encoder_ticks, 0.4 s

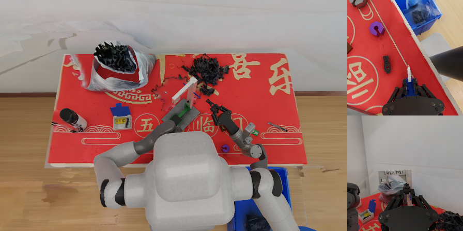R joints -43 27 5 -123 34 -27 32, 321 -147 312, 71 62 34, 66 -75 0, 17. L joints -26 24 67 -113 26 43 -76, 189 -68 45, -20 -44 -87, -89 45 -2, 15. Camera 0 44 1200, 32 -1 -95, -5 -100 0
1560,2353,2105,649,2436,1738,2417,17,1748,2316,2811,763,2344,2536,1188,15

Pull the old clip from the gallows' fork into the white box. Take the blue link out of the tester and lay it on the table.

1560,2353,2105,649,2436,1738,2417,0,1694,2289,2891,823,2323,2541,1212,0
